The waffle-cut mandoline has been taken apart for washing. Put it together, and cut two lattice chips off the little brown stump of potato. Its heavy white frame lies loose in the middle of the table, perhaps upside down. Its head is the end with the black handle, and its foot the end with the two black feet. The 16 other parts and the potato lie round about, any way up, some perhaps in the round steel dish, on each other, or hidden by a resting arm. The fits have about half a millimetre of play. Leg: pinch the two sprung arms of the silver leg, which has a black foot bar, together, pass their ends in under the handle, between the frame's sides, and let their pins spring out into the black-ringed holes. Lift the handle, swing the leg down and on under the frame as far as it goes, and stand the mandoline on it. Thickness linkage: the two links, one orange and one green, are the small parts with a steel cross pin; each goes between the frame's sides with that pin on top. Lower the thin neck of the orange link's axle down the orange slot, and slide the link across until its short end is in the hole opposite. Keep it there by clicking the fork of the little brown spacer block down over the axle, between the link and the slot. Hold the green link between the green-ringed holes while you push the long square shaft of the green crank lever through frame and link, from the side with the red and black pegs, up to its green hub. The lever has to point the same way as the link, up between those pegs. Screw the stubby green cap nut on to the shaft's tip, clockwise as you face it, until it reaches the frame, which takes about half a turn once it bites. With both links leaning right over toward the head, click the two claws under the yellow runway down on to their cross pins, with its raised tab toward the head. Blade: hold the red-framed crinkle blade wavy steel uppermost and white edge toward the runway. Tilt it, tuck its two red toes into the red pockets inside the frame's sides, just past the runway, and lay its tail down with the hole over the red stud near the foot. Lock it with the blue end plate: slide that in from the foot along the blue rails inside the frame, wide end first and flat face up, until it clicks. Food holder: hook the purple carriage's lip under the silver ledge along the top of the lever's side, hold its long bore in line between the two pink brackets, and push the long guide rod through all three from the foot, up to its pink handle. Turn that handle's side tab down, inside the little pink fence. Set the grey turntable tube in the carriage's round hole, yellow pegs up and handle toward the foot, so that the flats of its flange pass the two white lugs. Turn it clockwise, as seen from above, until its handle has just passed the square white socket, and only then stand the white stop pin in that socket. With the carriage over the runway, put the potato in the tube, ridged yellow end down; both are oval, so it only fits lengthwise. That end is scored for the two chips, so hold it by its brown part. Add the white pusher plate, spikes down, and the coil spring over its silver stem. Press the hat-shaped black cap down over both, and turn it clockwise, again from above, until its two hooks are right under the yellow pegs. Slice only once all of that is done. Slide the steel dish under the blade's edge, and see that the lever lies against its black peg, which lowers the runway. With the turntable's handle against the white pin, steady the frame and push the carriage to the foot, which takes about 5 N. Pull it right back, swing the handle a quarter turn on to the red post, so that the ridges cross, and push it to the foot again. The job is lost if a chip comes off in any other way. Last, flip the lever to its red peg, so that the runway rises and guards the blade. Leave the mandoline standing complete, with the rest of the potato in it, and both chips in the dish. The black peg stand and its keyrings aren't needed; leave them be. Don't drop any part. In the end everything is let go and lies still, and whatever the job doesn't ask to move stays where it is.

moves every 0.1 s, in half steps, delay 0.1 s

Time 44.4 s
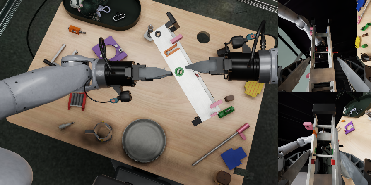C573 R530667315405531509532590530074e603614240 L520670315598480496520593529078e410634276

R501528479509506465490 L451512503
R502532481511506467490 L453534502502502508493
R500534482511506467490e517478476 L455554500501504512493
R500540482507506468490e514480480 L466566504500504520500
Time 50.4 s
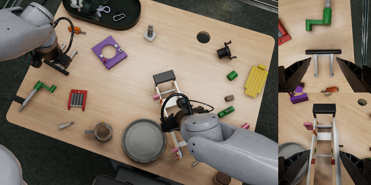C573 R531722298490591541596498529074e597628235 L431732347501600500414501552072e409613293

R498506500 L497510503
R500504500 L500506502
R500506500
R500508502
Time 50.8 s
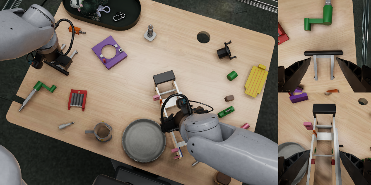C573 R531723298490591541596498529074e597628235 L431733347501600500415501552072e411613294

R500508500 L500502498500500500460
R500506500 L500502498500500500460
R502506498 L500502498500500500460
R502506498 L499502496500500500460
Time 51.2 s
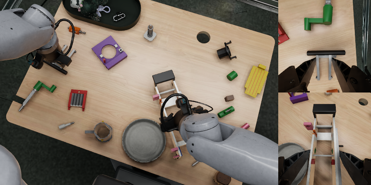C573 R530723299489590541596498529074e597628235 L431733347501600500415501552042e411613294

R502506498 L499502496500500500460
R502506498 L499502496500500500460
R502506498498500500514 L499502496
R502506498498500500505 L497502497
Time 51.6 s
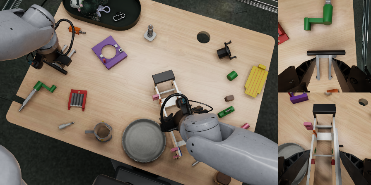C573 R530723299489590541596499529074e596628235 L431733347501600500415501552042e411613294

R503504495 L497502497
R503504495 L499502496
R505506495 L499502496
R505506495 L497502497
R505506495 L497502497
R505506495 L499502496
R505506495 L499502496
R505506495 L497502497
R505506495 L497502497
R503504495 L499502496
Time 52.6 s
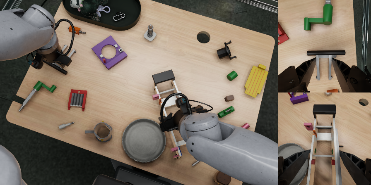C573 R530723299489590541596499529077e597628235 L431733347501600501415501552042e411613294

R501504496 L499502496
R501502496 L497502497
R501502496 L497502497
R501502496 L499502496
R499502496 L499502496
R499502496 L497502497
L497502497
L499502496
L499502496
R502484491 L499486496
R503468485 L499470496
R507460486 L511450504500504500490
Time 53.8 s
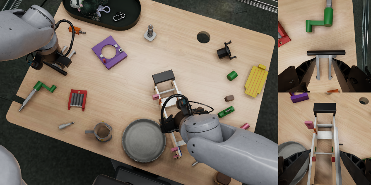C573 R530722297489591540596499529077e598627234 L431732346501600500415501552042e410612294

R508456488 L524438505502512500490
R513446485 L539448510502524500490
R521434485504498501500 L543462509502532500490
R517456494 L530482504500520498490
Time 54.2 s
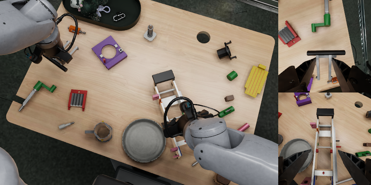C573 R532712293488591540596499530078e602623230 L436722346500600500422500563042e407606294

R534466495507492505500 L525490503500518498490e512482518
R546460488512484508500 L526492505500524502490e517480521
R560462483511486504500 L530488508500524502490
R564468484513484505500 L536488506500526500490
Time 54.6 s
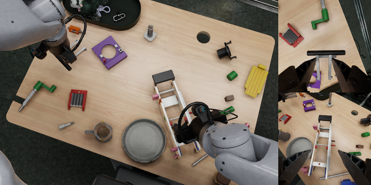C573 R537704290480588544592502538078e609614222 L441720347500600499433500574042e409603297

R568470485516478509500 L538490504500530500490
R561484486509488504500 L531494503500522498490
R565488490511488504500 L532494505500522500490
R565480488517478511500 L534494507500530500490
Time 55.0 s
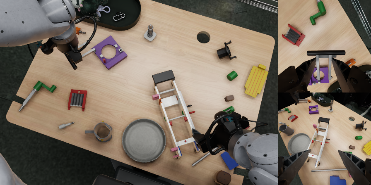C573 R547699287468581549586503551078e614604209 L448718347500600499448501585042e413602300

R565490490509488504500 L532494507502522498490
R565490490509490502500 L526496506502520500490e525484519
R562482486516480509500 L533498503500528502490e531484522
R565490490512486506500 L530494506500524502490
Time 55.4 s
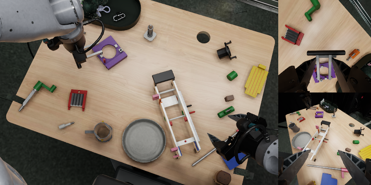C573 R557695284455574550577503564078e614597200 L454718348500600499464501593042e417600303

R565486488509490502500 L528496506500520500490
R562474486512484506500 L526498506500524500490
R573476486512486506500 L532498507500524500490
R573472488509492502500 L532498507500524500490
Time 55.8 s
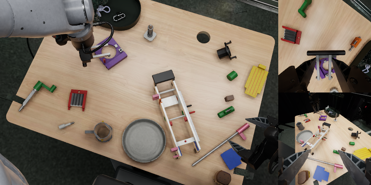C573 R568691280445567550569503573078e614593194 L460718349500600499481501598042e422599306

R568466485506496499500 L534500507502526500490
R561464488506498499500 L530498506502524500490
R536480496 L534500505500528500490
R515494503 L543500507500534502490
